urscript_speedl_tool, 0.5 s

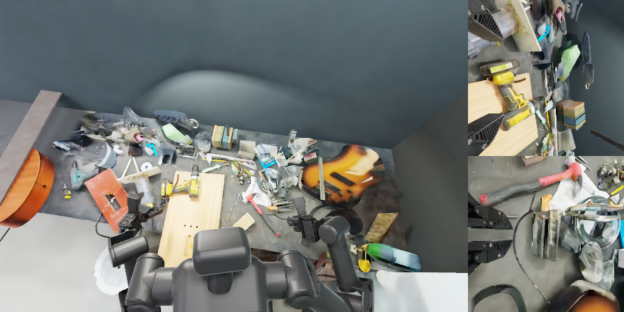R 300 1216 238, -8 94 34, 97 0 23, 18. L -374 1102 330, 21 58 79, 97 -1 -26, 108. Camera 1308, 0 90 44, 100 0 0

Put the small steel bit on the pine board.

speedl(in_tool([-0.003, -0.037, 0.040, -0.02, -0.21, 0.06]), a=5) # right
rq_move(212) # right
speedl(in_tool([0.000, 0.000, 0.000, 0.00, 0.00, 0.00]), a=5) # left
rq_move(0) # left
